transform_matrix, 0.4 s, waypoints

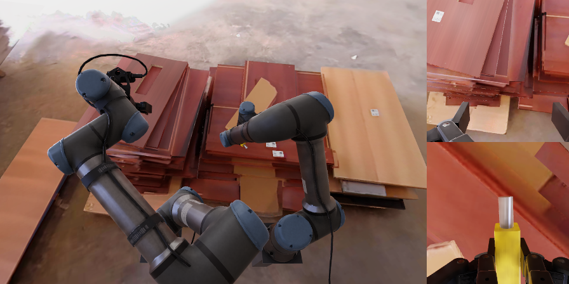R 579 -131 93, -1 -1 -100, -56 83 0, 25. L 376 320 610, 46 0 -89, -1 -100 -1, 87. Camera -182 28 1285, 54 0 -84, 1 -100 0
right matrix: -0.826 -0.563 -0.005 0.579 -0.563 0.826 -0.007 -0.131 0.008 -0.003 -1.000 0.093; gripper: 0.025
left matrix: 0.887 -0.007 0.461 0.376 -0.009 -1.000 0.003 0.320 0.461 -0.007 -0.887 0.610; gripper: 0.087

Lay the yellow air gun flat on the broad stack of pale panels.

right matrix: -0.801 -0.599 -0.005 0.563 -0.599 0.801 -0.006 -0.295 0.007 -0.002 -1.000 0.089; gripper: 0.000
left gripper: 0.088
